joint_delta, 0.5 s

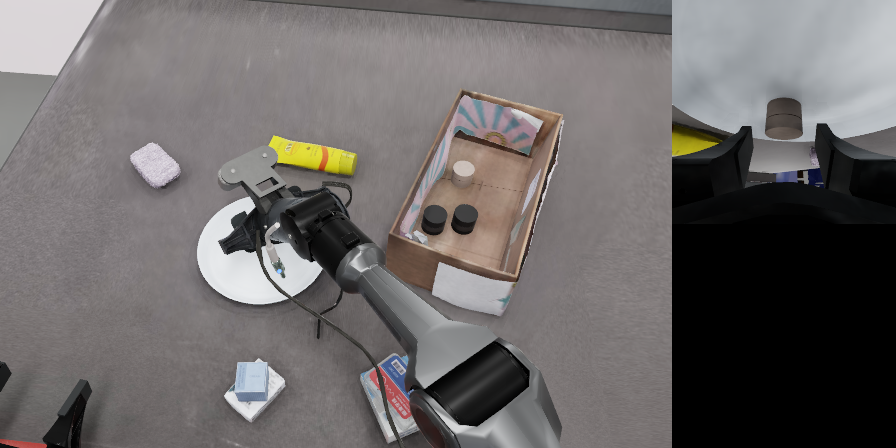R joints 39 137 -120 2 32 -2, 496 112 37, 53 45 -72, -65 76 0, 56. L joints -5 1 2 -10 7 14, 198 282 125, 99 -10 -8, 10 99 6, 86. Camera 11 -50 704, 59 6 -81, 10 -99 0

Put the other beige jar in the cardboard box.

R502501513494487511483
